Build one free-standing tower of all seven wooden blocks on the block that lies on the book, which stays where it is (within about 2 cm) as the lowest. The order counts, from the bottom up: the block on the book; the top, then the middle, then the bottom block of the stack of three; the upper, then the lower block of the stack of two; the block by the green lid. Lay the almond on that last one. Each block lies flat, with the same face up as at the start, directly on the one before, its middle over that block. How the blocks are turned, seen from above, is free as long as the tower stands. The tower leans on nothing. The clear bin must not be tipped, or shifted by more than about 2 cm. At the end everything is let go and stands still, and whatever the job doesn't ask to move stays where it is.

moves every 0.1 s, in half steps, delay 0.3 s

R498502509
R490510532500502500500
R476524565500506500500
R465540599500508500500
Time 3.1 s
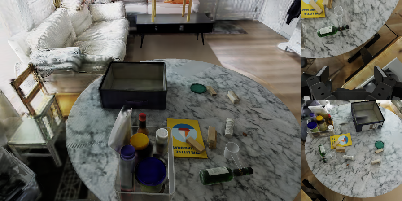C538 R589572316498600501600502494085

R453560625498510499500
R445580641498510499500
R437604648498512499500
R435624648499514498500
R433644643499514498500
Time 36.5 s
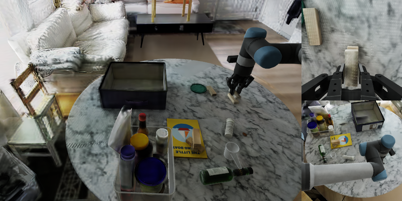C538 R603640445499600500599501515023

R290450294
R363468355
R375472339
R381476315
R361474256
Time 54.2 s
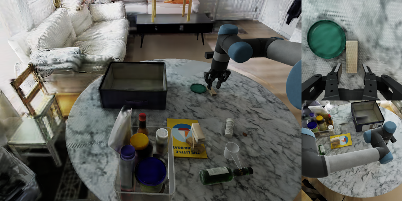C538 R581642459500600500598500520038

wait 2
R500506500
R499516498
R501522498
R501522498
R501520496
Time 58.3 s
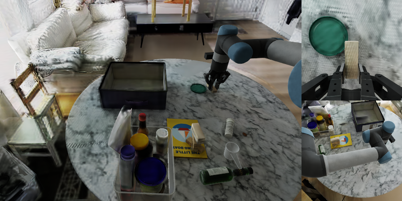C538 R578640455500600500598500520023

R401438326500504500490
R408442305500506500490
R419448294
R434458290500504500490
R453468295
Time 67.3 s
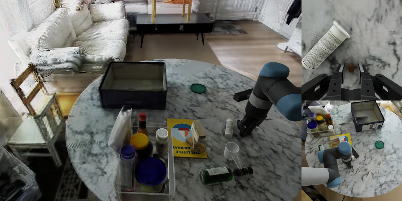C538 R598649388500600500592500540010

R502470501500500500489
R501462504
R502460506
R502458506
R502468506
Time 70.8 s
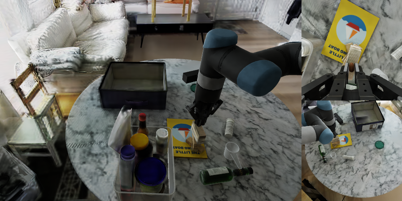C538 R543618371499600500592500540011

R501514496
R501512496
R501512496
R501512496498500499519
R501510496498500499519
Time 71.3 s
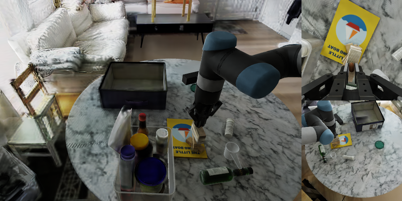C538 R543619371499600500592500540011

R501506498499500498519
R499502498500500500510
R500490500500500500530
R500478500500500500530
R501466502500500500530
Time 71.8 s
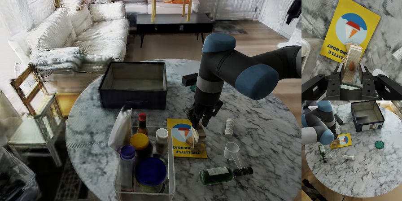C538 R543620371500600500592500540029

R501460502502500499517
R501458502
R501456504
R499456504
R499458504
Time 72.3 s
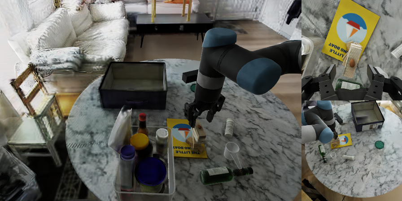C538 R543615370501600499592500540060

R499472502
R499482502
R499488502
R501488504
R501488504
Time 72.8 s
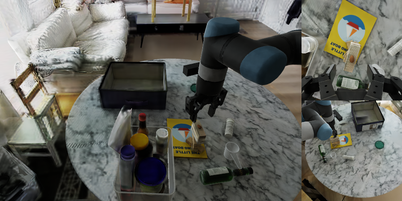C538 R543610370501600499592500540060

R501492502
R501496502
hold
hold
hold
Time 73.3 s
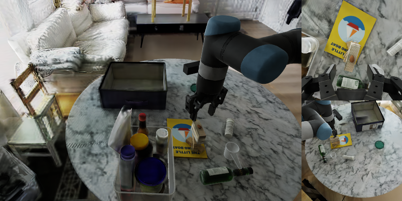C538 R543609371500600500592500540060

hold
hold
hold
hold
hold
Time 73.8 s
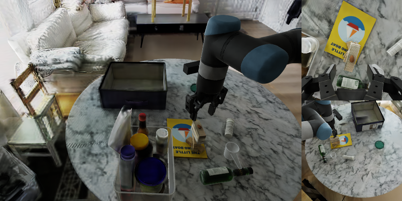C538 R543609371500600500592500540060

hold
hold
hold
hold
hold
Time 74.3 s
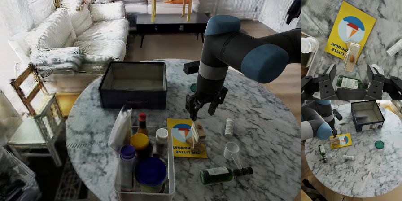C538 R543609371500600500592500540060

done
